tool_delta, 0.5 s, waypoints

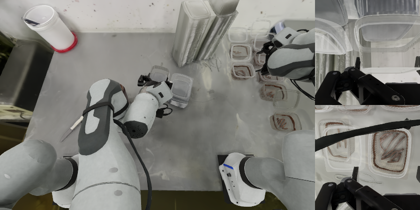R 523 561 446, 1 92 40, -3 40 -91, 88. L 2 534 341, 19 53 83, -96 -6 26, 82. Camera 717, 0 94 35, 100 0 0

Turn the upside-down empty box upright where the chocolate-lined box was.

R500500500500500500500 L486500486500500500501
